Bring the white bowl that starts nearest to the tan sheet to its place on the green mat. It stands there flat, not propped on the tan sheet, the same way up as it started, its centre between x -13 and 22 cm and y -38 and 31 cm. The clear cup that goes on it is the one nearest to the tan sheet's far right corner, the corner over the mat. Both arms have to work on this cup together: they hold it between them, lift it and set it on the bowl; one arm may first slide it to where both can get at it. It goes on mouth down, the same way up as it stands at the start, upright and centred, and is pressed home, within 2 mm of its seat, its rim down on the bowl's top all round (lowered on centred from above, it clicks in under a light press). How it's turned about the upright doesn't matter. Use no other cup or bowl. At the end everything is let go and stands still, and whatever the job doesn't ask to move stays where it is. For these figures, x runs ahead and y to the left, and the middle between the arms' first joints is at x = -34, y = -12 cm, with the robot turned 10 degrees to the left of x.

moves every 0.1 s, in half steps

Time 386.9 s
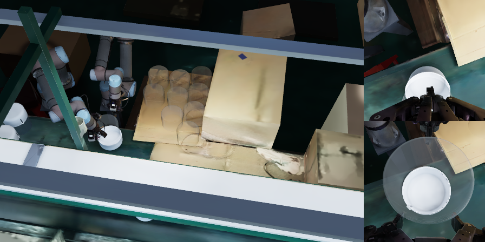C554 R367999605513597522586500449088 L388999640487597478586500449000

R500540500 L499538494
R502534500 L499532496
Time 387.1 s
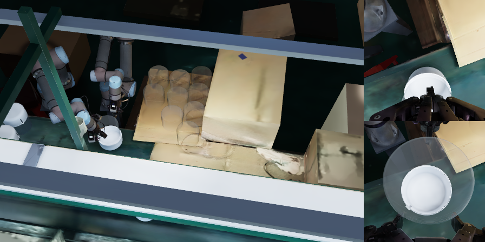C554 R367999605514597522586500449088 L388999640487597478586500449000

R502528500 L499528496
R502526502 L498526498
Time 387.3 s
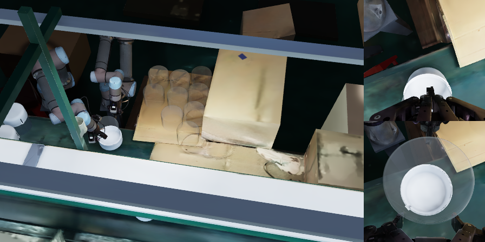C554 R367999605514597522586500449088 L388999639487597478586500449000

R502522502 L498524498
R502520502 L498522498
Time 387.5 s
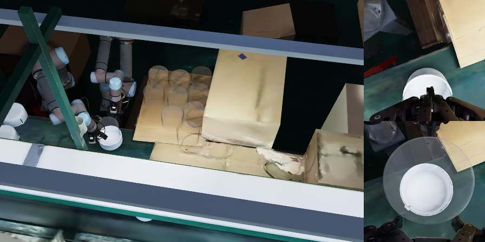C554 R367999605514597522586500449088 L388999639487597478586500449000

R502516502 L498518498
R502514502 L498516498
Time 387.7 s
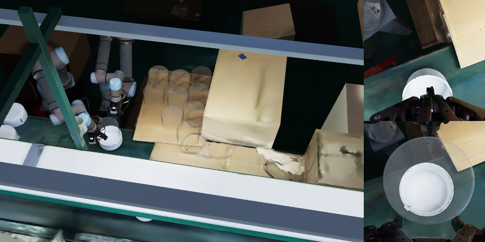C554 R367999605514596522586500449088 L388999639487597478586500449000

R502510502 L498512498
R502508502 L498510498
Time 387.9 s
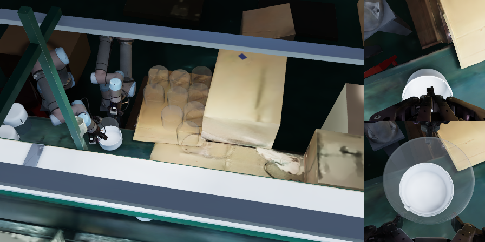C554 R367999605514596522586500449088 L388999639487597478586500449000

R502506502 L498508498
R502506502 L498506500
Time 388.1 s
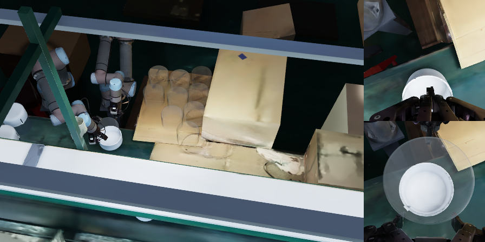C554 R367999605514597522586500449088 L388999639487597478586499449000

R502500502 L498502500
R502496502 L498496500
R502490502 L498490500
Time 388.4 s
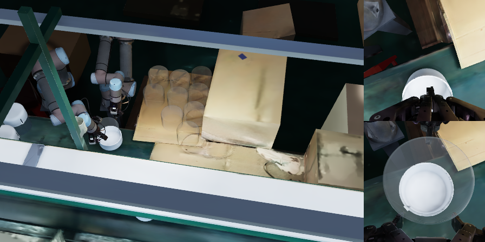C554 R367999605514597522586500449088 L388999639487597478586499449000

R502484502 L498486500
R502484502 L498486500
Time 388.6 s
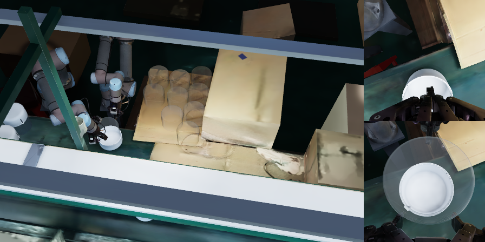C554 R367999605514596523586500449088 L388999639487597478586500449000

R502486502 L498488498
R502488500 L498492498
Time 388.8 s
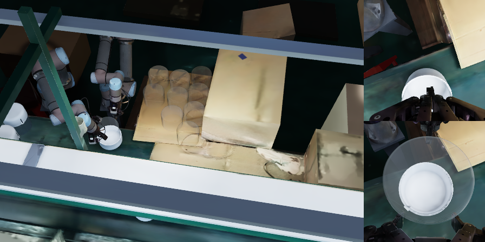C554 R367999605514596523586500449088 L388999640487597478586500449000

R502490500 L498494498
R502494500 L498496498
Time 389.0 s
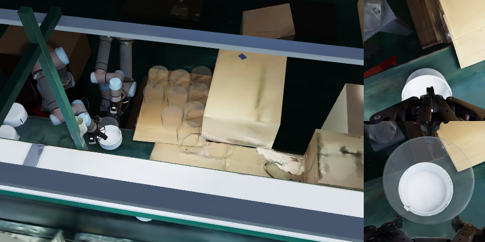C554 R367999605514596523586500449088 L388999640487597478586500449000

R502494500
R502494500
R502494500
R502498500 L498502498
R502502502 L498506498
R500504498 L500508500
R499506496 L502510502
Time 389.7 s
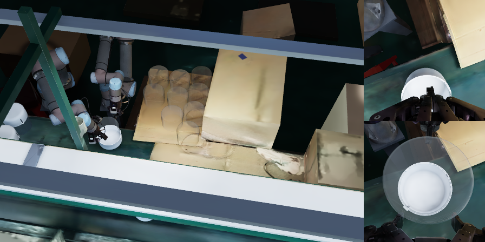C554 R367999605514596523586500449088 L388999639487597478586500449000

R494504489 L506508511
R489504482 L511506518
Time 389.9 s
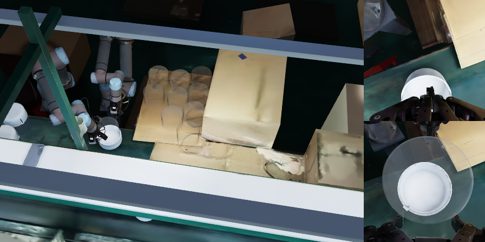C554 R367999604514596523586500449088 L388999640487597478586500449000

R482490471 L518492529502500498514
R476474460 L522476538502500498512
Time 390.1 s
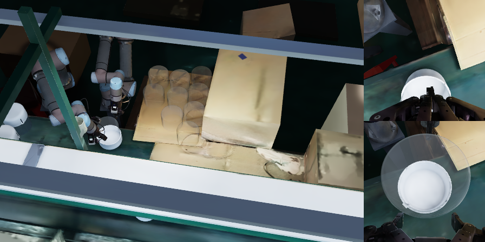C554 R366999603514596523586500449088 L389999641487597478586500449000

R476440458 L524444540502500498540
R474412457 L524412538500500500540
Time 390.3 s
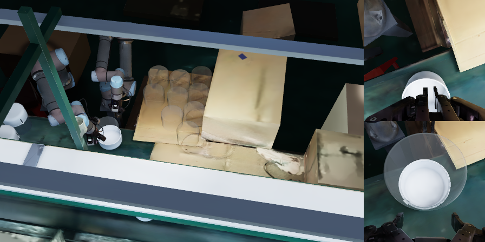C554 R365999601514596523586500449088 L391999644488597479586500449012

R476390460 L522390538500500500540
R476376462 L523378536500500500540
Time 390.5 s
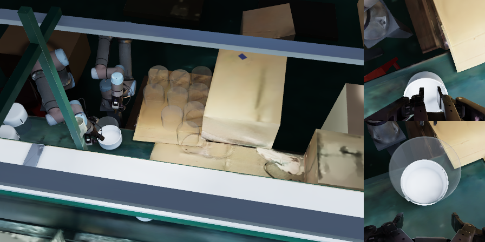C554 R364999598514596523586500449088 L392999646488597479586500449033

R479382468 L519388531500500500540
R482394473 L516400529500500500540
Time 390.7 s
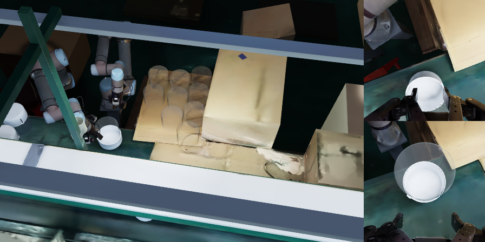C554 R362999596514596523586500449088 L393999648488597479586500449052

R487426482 L511430520500502500536
R490450488 L506456513500502500535
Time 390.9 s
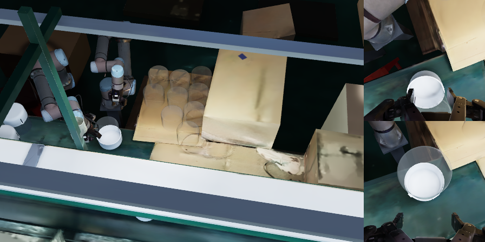C554 R362999595514596523586500449088 L394999649488597479586500449072

R493472493 L505476507500500500522
R495484495 L502488502500500500508
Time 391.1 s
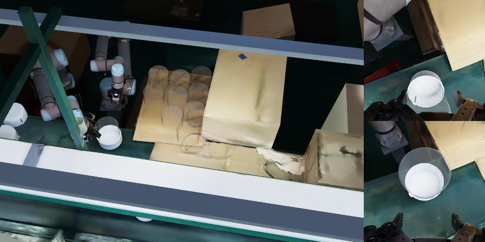C554 R361999595514596523586500449088 L394999650488597479586500449087

R496490497 L502496502
R496492497
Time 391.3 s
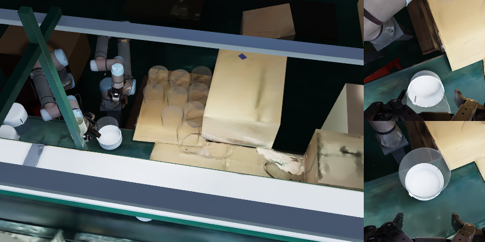C554 R361999594514596523586500449088 L394999650488597479586500449087

R496494497
R498496498
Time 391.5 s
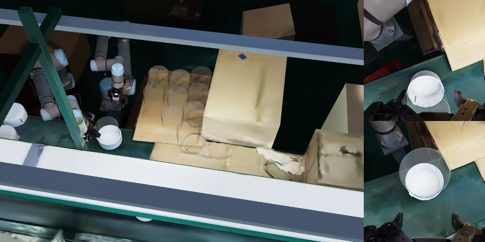C554 R361999594514596523586500449087 L395999650488597479586500449087

hold
hold
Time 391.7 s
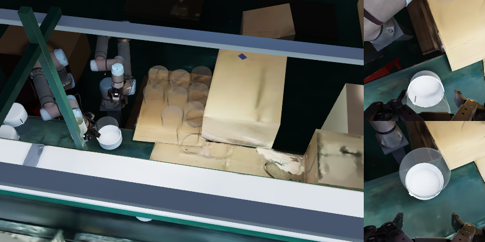C554 R361999594514596523586499449087 L395999650488597479586500449087

hold
hold
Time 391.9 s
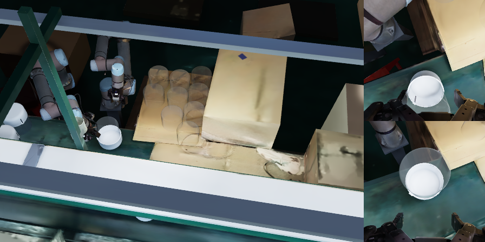C554 R361999594514596523586499449087 L395999650488597479586500449087

hold
hold
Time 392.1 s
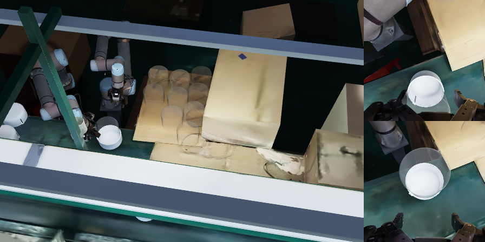C554 R361999594514596523586499449087 L395999650488597479586500449087

hold
hold
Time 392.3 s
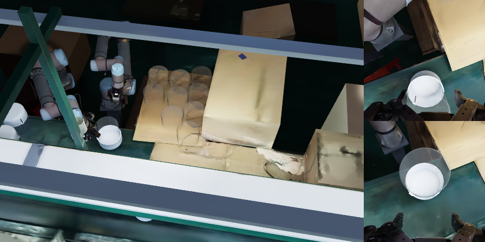C554 R361999594514596523586499449087 L395999650488597479586500449087

hold
hold
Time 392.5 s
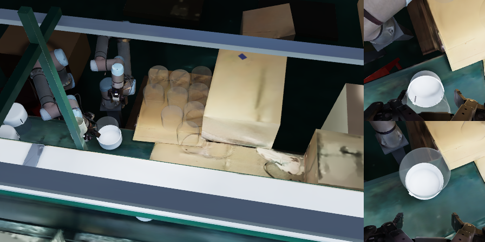C554 R361999594514596523586499449087 L395999650488597479586500449087

hold
hold
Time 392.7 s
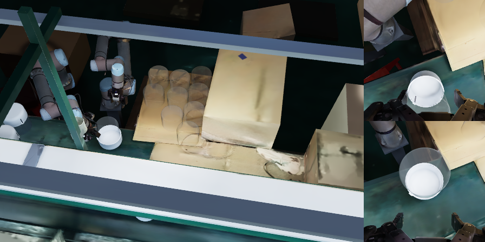C554 R361999594514596523586499449087 L395999650488597479586500449087

done
